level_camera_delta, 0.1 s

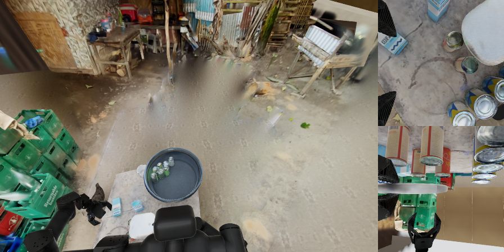R -260 1286 264, -99 14 7, -14 -99 -1, 17. L -589 1235 300, 18 98 -11, -50 0 -86, 85. Camera 1442, -1 73 68, 100 1 0

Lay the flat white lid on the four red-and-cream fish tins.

R458519499499501505483 L500500500500500500501
